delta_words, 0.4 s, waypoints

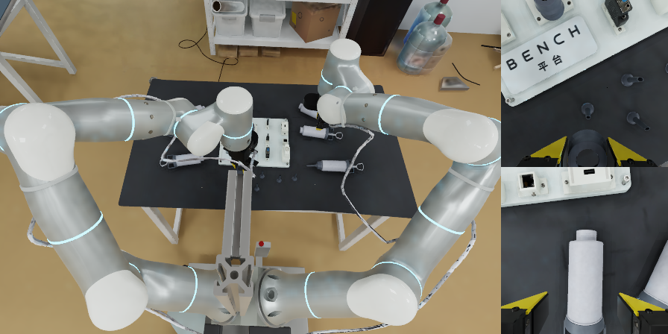R 316 942 756, 0 100 -1, 16 1 99, 57. L -14 928 524, 0 100 0, 85 0 -53, 32. Camera 1034, 2 87 49, 100 -3 0

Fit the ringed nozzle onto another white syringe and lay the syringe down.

R right 0 tipaway 0 open 1 L down 5 near 6 tipaway 0 close 12
